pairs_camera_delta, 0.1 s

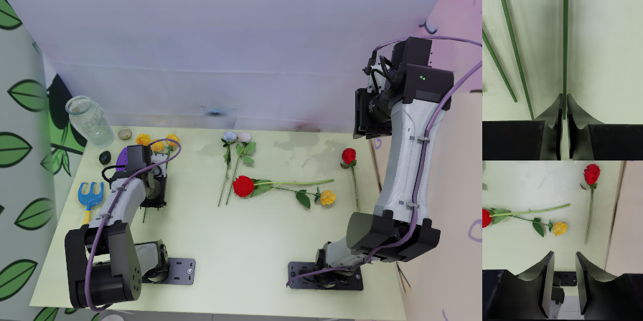R 287 -65 705, 0 6 100, 100 4 0, 26. L -250 132 911, 2 20 98, 100 4 -3, 4. Camera 870, 0 -52 -86

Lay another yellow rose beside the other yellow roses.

R: position x=+0 y=+0 z=+0 rotation rx=-0.1 ry=+0.0 rz=+0.0 grip=-1 | L: position x=-2 y=-4 z=-2 rotation rx=+1.0 ry=-0.6 rz=+0.0 grip=-4
